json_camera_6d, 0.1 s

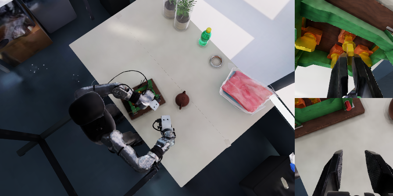R 95 139 1159, -8 -42 90, 99 -12 4, 33. L -26 13 1220, -17 12 98, -60 77 -20, 7. Camera 1257, -1 -26 -97
{"right": {"position": [0.095, 0.139, 1.159], "rotation": [-0.095, -0.900, -0.425, 0.992, -0.122, 0.035], "gripper": 0.033}, "left": {"position": [-0.026, 0.013, 1.220], "rotation": [0.779, 0.624, 0.055, -0.604, 0.771, -0.201], "gripper": 0.007}}

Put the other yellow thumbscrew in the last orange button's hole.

{"right": {"position": [0.095, 0.140, 1.159], "rotation": [-0.093, -0.901, -0.424, 0.992, -0.120, 0.036], "gripper": 0.033}, "left": {"position": [-0.025, 0.013, 1.223], "rotation": [0.778, 0.625, 0.057, -0.605, 0.771, -0.196], "gripper": 0.000}}
